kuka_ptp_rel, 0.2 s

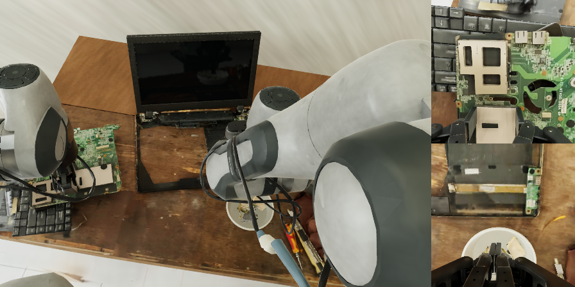R joints 24 6 -8 -153 2 158 1, 399 -120 54, -1 0 -100, 22 -97 0, 4. L joints 30 -6 -21 -163 -5 158 -98, 357 297 78, 0 1 -100, 93 36 1, 53. Camera 4 -22 845, 55 0 -83, 11 -99 8

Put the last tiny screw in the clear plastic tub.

R: PTP_REL {A1 -0.15, A2 1.01, A3 0.14, A4 -0.12, A5 0.43, A6 1.27, A7 -0.96}
R: GRIP(0.0)
L: GRIP(13.5)
